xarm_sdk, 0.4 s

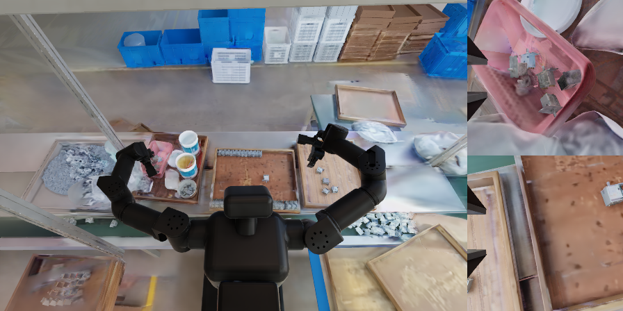R 463 -378 217, -11 16 -98, 96 -24 -15, 39. L 543 574 166, 49 23 -84, -47 88 -4, 31. Camera -198 20 1274, 56 3 -83, 1 -100 -2
right.set_servo_cartesian([462.8, -378.2, 216.8, -171.3, -7.5, 74.6])
right.set_gripper_position(311)
left.set_servo_cartesian([542.5, 573.9, 166.5, -177.6, 32.7, -150.5])
left.set_gripper_position(244)

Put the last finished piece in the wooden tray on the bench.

right.set_servo_cartesian([470.1, -277.5, 181.5, -175.4, -4.0, 79.8])
right.set_gripper_position(303)
left.set_servo_cartesian([542.8, 573.8, 167.1, -177.5, 32.7, -150.5])
